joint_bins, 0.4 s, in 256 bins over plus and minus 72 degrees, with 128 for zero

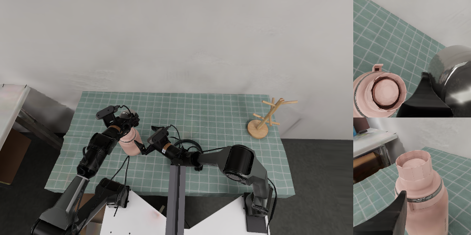R joints 71 113 -61 23 -38 -4, 236 193 207, 54 80 -26, 79 -59 -18, 99. L joints -17 47 -41 10 36 -47, 262 249 307, 77 -12 -62, 22 -87 45, 61. Camera -130 31 1024, 50 3 -87, 6 -100 0

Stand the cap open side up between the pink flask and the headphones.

114 114 122 145 169 126 255 124 120 144 136 96 127 55
